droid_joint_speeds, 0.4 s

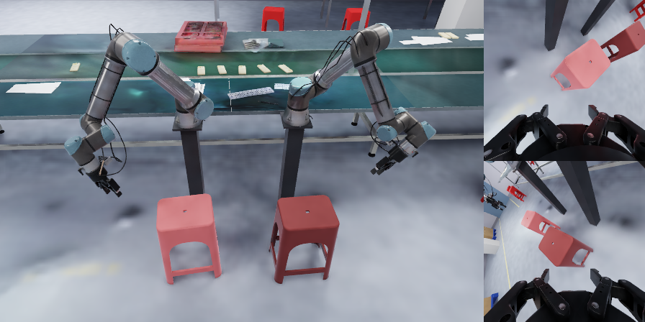R joints -50 -50 103 -120 -121 13, -397 -633 690, -8 61 -79, 53 -64 -55, 88. L joints 216 -52 106 -130 -77 -23, -465 618 661, -5 -32 -95, -53 -79 30, 88. Camera -1540 59 1745, 77 -3 -64, -4 -100 0

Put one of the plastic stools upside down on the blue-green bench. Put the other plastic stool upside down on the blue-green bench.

[0.00, 0.00, 0.00, 0.00, 0.00, 0.00, 0.00, -0.01, 0.00, -0.01, 0.01, 0.01, -0.01, 0.00]
